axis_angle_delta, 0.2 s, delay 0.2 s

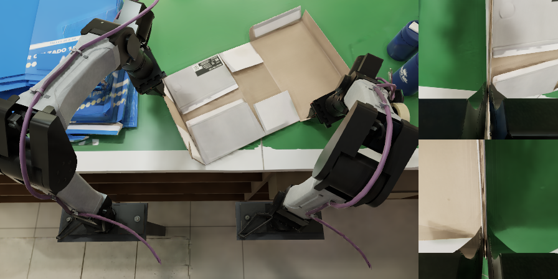R 280 -343 19, 26 -4 -96, -87 -43 -22, 2. L 317 81 109, 20 -17 -96, 41 -88 24, 2. Camera -50 -43 796, 32 0 -95, -1 -100 0

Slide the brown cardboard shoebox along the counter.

right position: 0.9 -0.9 0.2; rotation: -0.95 -0.20 0.25 1.9; gripper: 4.5
left position: 0.7 0.2 -0.3; rotation: 0.71 -0.62 0.33 1.6; gripper: 0.0
